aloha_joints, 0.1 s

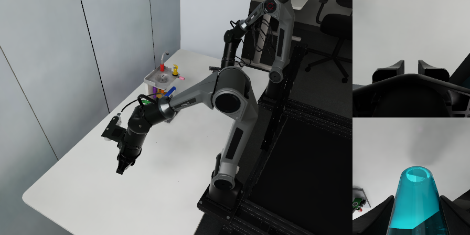R joints -9 101 -41 32 51 40, 226 -251 86, -12 46 -88, -96 -27 -1, 66. L joints 18 88 -45 -1 33 1, 301 391 158, 31 9 -94, -28 96 0, 23. Camera -106 758 851, 37 -63 -69, -86 -51 0
[0.322, 1.527, -0.784, -0.017, 0.582, 0.021, 0.23, -0.163, 1.756, -0.722, 0.557, 0.898, 0.698, 0.67]

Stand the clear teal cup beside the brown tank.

[0.323, 1.253, -0.547, -0.027, 0.512, 0.030, 0.22, -0.114, 1.780, -0.910, 0.539, 0.937, 0.965, 0.25]
